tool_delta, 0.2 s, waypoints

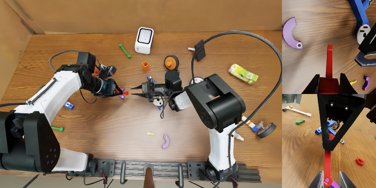R -65 638 278, -100 8 0, -3 -38 92, 20. L -134 629 270, 54 83 9, 83 -53 -17, 21. Camera 748, -4 92 38, 100 5 0

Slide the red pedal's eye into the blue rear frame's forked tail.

R499497495502501500499 L500500500500500500480
